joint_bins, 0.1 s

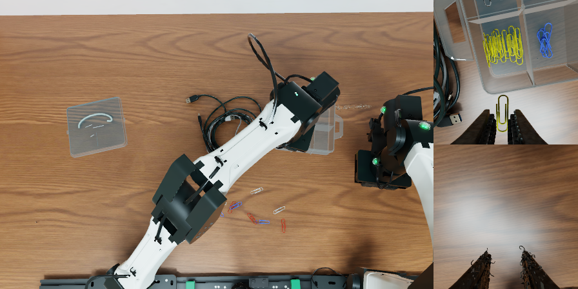R joints -5 84 61 -68 -1 1, 236 -274 111, -2 0 -100, -14 -99 0, 17. L joints -48 133 122 -71 -3 -28, 338 -99 94, 14 -5 -99, -32 -95 1, 7. Camera 41 30 897, 34 3 -94, 1 -100 -3

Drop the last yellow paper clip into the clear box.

128 128 128 128 128 128 53 128 132 132 127 126 122 1
